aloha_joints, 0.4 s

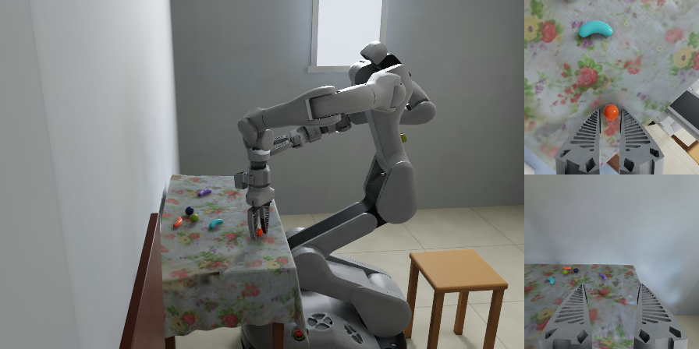R joints -143 4 9 -166 4 -23 7, 358 -258 172, 93 0 -36, 1 -100 1, 119. L joints -26 48 112 -102 -118 70 26, 427 193 17, -1 0 -100, -70 -71 1, 47. Camera 573 1787 811, -9 -93 -34, -100 10 0
[-0.447, 0.831, 1.961, -1.786, -2.051, 1.216, 0.449, 0.39, -2.495, 0.064, 0.156, -2.891, 0.078, -0.410, 0.116, 0.99]

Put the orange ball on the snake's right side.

[-0.473, 0.820, 1.996, -1.786, -2.041, 1.190, 0.425, 0.40, -2.495, 0.064, 0.156, -2.891, 0.078, -0.410, 0.116, 0.99]
